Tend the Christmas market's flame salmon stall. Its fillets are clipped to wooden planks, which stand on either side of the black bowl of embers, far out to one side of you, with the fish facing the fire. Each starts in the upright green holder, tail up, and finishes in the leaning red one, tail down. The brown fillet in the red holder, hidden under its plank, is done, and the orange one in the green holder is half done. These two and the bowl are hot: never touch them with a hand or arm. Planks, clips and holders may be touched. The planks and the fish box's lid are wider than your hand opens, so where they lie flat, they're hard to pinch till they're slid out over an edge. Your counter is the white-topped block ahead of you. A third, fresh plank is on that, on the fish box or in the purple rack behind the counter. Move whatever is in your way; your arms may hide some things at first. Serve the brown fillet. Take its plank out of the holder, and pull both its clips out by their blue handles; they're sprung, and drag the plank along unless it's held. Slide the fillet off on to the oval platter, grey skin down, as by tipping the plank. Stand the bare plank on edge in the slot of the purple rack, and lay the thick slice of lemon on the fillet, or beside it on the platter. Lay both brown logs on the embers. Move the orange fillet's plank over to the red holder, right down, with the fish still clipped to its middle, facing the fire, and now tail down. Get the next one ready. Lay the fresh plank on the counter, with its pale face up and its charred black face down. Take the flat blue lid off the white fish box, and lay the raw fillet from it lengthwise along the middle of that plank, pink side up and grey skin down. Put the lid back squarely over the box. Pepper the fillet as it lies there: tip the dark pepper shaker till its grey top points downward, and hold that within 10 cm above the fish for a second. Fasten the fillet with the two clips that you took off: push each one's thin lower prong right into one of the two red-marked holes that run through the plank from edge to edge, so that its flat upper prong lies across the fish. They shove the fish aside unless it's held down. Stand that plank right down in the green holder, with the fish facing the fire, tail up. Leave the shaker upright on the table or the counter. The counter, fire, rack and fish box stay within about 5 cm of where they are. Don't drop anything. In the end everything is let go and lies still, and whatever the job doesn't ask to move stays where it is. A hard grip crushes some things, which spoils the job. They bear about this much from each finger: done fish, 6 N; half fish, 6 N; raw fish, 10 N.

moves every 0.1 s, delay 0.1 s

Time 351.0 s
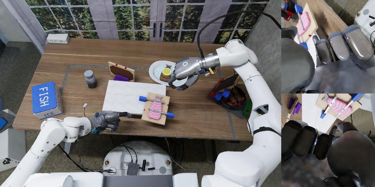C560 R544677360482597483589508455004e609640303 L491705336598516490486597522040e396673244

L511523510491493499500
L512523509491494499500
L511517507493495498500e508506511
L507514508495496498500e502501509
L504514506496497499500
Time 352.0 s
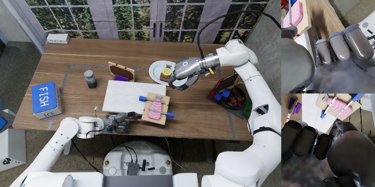C560 R544677360482597483589508455004e609640303 L499719341600510500490600500040e402679251

L501506505498498499500e498499505
L499505504
L498502503
L498499503
L498499503
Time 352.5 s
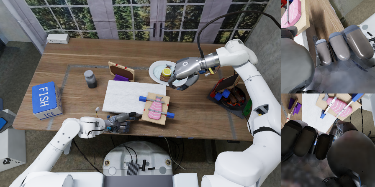C560 R544677360482597483589508455004e609640303 L500721341600508502492600498040e402679252

L498499503
L498499503
L499500503
L499500502
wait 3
L508501500
L514501500
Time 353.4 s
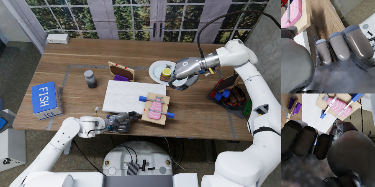C560 R544677360482597483589508455004e609640303 L500721342600509502491600498040e403679252

L518500499
L511500500
L509500500
L509501500
L510500499
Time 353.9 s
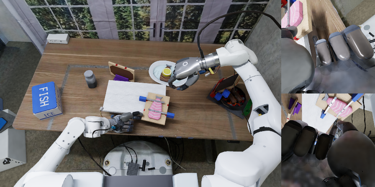C560 R544677360482597483589508455004e609640303 L505722342600509502491600498040e406681254

L509500500
L509501500
L509501500
L507500499
L504500500
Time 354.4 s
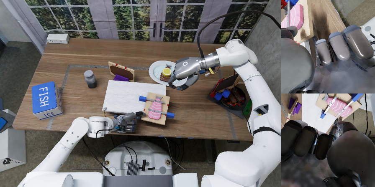C560 R544677360482597483589508455004e609640303 L509722342600509502491600498040e409683255

L502500500
hold
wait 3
L501500500500500501460
L500500500500500501460
L501499499500501500492
